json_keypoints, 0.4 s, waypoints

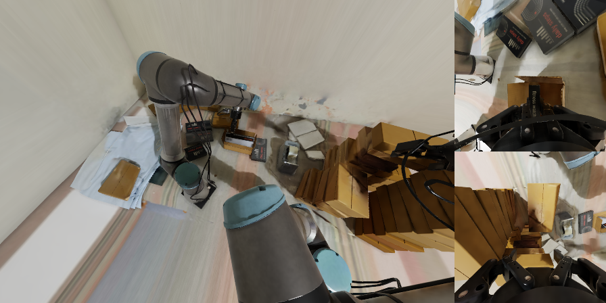R 381 -367 414, 48 1 -88, -2 100 0, 87. L 431 326 102, -48 -13 -87, 81 32 -50, 24. Camera -124 2 760, 50 33 -80, 55 -84 0
{"right": {"points": [323.6, -368.0, 519.4, 381.9, -420.0, 413.8, 379.4, -313.0, 414.0]}, "left": {"points": [488.7, 340.7, 206.3, 448.3, 332.6, 91.5, 413.2, 318.8, 113.1]}}

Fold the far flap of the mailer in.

{"left": {"points": [492.0, 343.1, 203.5, 442.0, 331.2, 94.6, 425.7, 324.8, 104.6]}}
